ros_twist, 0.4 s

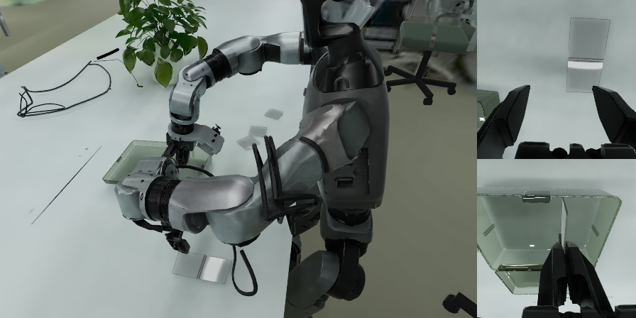R 315 23 74, 14 0 -99, -3 100 0, 1. L 224 202 73, -16 -15 -98, -5 99 -14, 66. Camera 48 526 563, 19 -73 -65, -97 -25 0

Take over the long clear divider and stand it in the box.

right_twist: {linear: {x: 0.000, y: -0.001, z: -0.008}, angular: {x: 0.00, y: 0.00, z: 0.00}}
right_gripper: {position: 0.000}
left_twist: {linear: {x: 0.000, y: 0.000, z: 0.000}, angular: {x: 0.00, y: 0.00, z: 0.00}}
left_gripper: {position: 0.068}
